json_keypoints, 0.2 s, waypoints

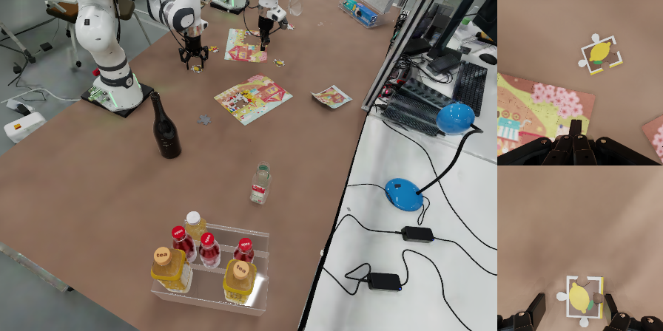R 129 -172 17, -2 -2 -100, 73 68 -3, 70. L 391 76 74, -1 1 -100, 61 -79 -1, 0. Camera 851 -1140 873, -20 53 -82, 90 44 6
{"right": {"points": [130.7, -169.7, 137.0, 95.7, -202.8, 18.2, 162.0, -141.4, 15.9]}, "left": {"points": [392.2, 74.6, 193.5, 397.5, 67.8, 73.4, 385.2, 83.6, 73.7]}}

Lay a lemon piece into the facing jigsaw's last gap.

{"right": {"points": [131.3, -165.8, 138.9, 96.7, -196.9, 19.4, 164.1, -136.6, 18.4]}, "left": {"points": [393.6, 71.8, 192.2, 398.8, 65.1, 72.1, 386.4, 81.1, 72.3]}}
